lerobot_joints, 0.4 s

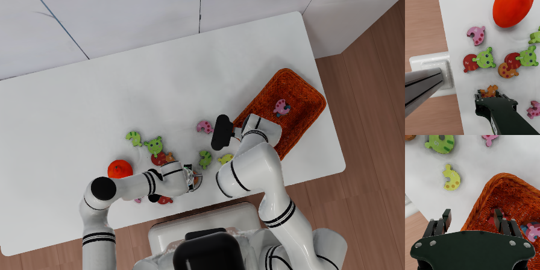R joints 124 95 -69 93 58 34 79, 308 -188 138, 0 -1 -100, 89 -46 0, 62. L joints -76 -109 -13 -71 -77 49 12, 247 0 15, -1 -12 -99, 99 -15 0, 50. Camera 198 -24 1417, 13 -3 -99, -22 -97 0
{"right_j1.pos": 124.0, "right_j2.pos": 95.1, "right_j3.pos": -68.9, "right_j4.pos": 93.2, "right_j5.pos": 58.5, "right_j6.pos": 33.9, "right_j7.pos": 79.4, "right_grip.pos": 98, "left_j1.pos": -75.6, "left_j2.pos": -108.9, "left_j3.pos": -12.6, "left_j4.pos": -70.8, "left_j5.pos": -77.3, "left_j6.pos": 49.4, "left_j7.pos": 12.4, "left_grip.pos": 79}

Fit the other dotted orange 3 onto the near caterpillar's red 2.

{"right_j1.pos": 124.0, "right_j2.pos": 95.1, "right_j3.pos": -68.9, "right_j4.pos": 93.2, "right_j5.pos": 58.5, "right_j6.pos": 33.9, "right_j7.pos": 79.4, "right_grip.pos": 100, "left_j1.pos": -76.8, "left_j2.pos": -106.9, "left_j3.pos": -13.5, "left_j4.pos": -73.8, "left_j5.pos": -77.6, "left_j6.pos": 50.6, "left_j7.pos": 11.1, "left_grip.pos": 60}
